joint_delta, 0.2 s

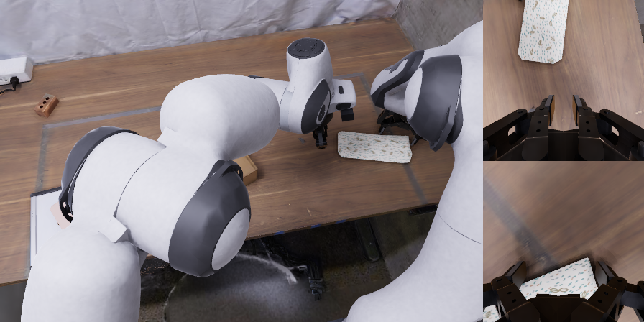R joints -17 36 -13 -115 15 149 -48, 511 -553 9, -1 1 -100, -61 -79 0, 85. L joints -34 39 -12 -94 -10 140 21, 490 -286 112, -6 -27 -96, -98 21 0, 24. Camera 32 27 897, 48 -10 -87, -21 -98 0

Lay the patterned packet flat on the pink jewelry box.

R517475500455495522510500 L500500500500500500500501
